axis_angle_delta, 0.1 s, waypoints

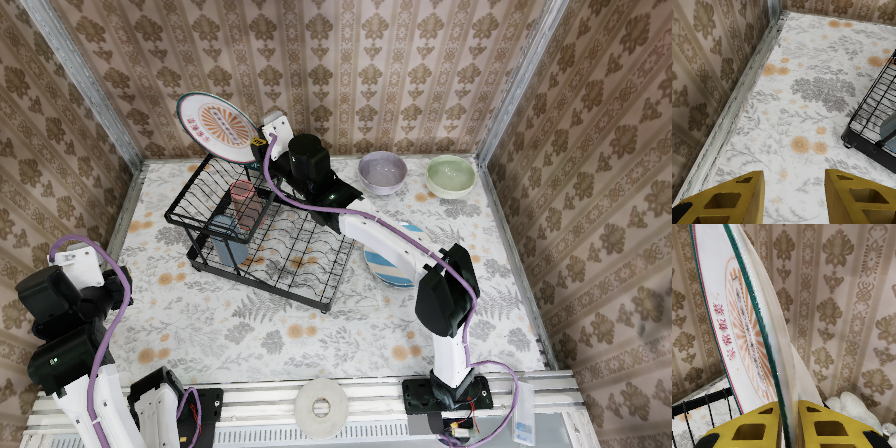R 451 96 376, 78 63 -5, 63 -78 3, 5. L 197 385 270, 80 25 -55, 30 -95 0, 30. Camera -136 -34 924, 56 -3 -83, -4 -100 1

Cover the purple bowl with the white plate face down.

right position: -0.8 -0.6 3.2; rotation: 0.76 -0.65 0.04 7.7; gripper: 0.0
left position: 0.0 0.0 0.0; rotation: -0.04 -0.44 -0.90 0.6; gripper: 3.0
